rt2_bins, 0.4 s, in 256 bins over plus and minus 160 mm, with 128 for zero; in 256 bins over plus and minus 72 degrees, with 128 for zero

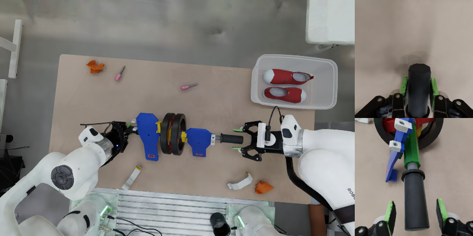R 418 -215 134, -4 71 -70, 99 -6 -12, 61. L 420 224 36, 41 -23 -88, 91 10 39, 31. Camera 448 11 819, 5 0 -100, 8 -100 0

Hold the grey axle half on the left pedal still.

0 128 124 129 150 136 123 71 128 128 128 128 128 128 255
